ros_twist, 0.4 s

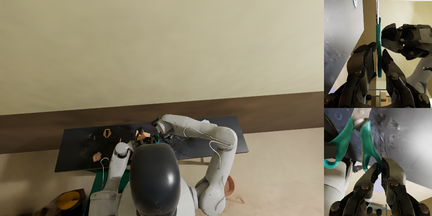R 374 -86 136, -1 -1 -100, 52 -85 0, 5. L 372 -11 129, 25 -97 0, 5 2 100, 7. Camera 51 -32 1182, 47 -3 -88, -8 -100 -1

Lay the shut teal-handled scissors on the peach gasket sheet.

right_twist: {linear: {x: 0.021, y: -0.016, z: 0.000}, angular: {x: 0.02, y: 0.01, z: 0.35}}
right_gripper: {position: 0.000}
left_twist: {linear: {x: 0.010, y: 0.020, z: 0.001}, angular: {x: 0.00, y: -0.01, z: -0.35}}
left_gripper: {position: 0.000}
